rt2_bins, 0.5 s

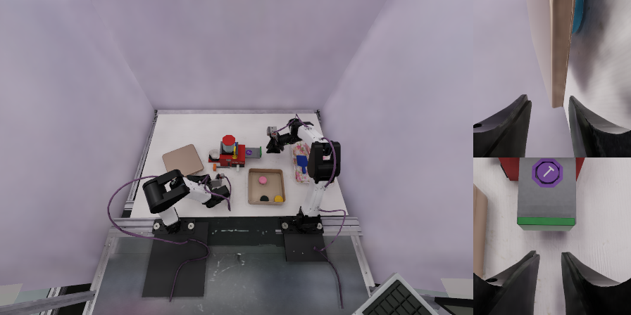R 392 -167 99, 4 83 -55, 100 -4 0, 21. L 225 243 68, 84 48 -25, -22 -11 -97, 40. Camera -164 14 945, 51 -1 -86, 0 -100 1

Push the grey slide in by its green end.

0 129 144 123 127 129 127 193 128 128 128 128 128 128 141
